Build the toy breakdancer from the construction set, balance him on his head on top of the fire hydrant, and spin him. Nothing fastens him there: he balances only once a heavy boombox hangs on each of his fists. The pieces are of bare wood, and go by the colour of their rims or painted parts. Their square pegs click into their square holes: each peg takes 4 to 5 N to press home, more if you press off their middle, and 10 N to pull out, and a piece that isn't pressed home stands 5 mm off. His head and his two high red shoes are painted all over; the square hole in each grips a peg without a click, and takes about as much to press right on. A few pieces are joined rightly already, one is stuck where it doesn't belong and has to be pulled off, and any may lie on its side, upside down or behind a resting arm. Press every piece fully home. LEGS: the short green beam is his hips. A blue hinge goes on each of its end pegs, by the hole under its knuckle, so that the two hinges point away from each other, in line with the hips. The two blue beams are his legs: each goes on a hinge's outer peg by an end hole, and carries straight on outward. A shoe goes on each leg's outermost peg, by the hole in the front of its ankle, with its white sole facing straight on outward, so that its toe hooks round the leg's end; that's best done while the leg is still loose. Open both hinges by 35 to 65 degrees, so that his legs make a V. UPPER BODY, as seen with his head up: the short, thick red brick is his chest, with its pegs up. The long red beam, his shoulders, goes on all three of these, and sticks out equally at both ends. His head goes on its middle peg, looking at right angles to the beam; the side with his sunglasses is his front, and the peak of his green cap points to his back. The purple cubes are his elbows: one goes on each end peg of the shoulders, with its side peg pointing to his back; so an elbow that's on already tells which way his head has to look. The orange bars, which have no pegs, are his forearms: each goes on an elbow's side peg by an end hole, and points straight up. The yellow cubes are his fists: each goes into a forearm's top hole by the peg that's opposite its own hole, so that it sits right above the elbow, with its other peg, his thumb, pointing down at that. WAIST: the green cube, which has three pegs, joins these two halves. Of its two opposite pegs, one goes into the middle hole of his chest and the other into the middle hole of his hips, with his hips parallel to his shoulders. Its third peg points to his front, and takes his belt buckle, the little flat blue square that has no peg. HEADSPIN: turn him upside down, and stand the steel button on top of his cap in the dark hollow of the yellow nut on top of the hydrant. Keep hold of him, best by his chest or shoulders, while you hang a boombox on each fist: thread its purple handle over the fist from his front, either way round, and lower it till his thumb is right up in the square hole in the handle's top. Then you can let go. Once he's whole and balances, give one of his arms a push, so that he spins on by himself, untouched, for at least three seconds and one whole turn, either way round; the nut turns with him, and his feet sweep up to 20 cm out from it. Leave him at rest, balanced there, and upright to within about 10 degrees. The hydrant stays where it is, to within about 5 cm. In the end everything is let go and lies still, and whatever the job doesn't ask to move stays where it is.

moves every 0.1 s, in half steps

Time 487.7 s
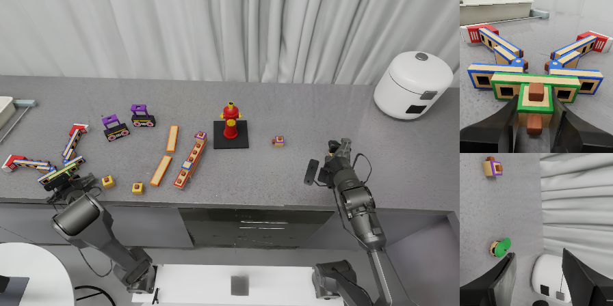C556 R579665365504541591508409541050 L357708362437534569574502567031

R511528537493500479500 L500504497
R512528538495500480500 L500504497
R511528537493500481500 L500504497
R508530537492498480500 L500504497
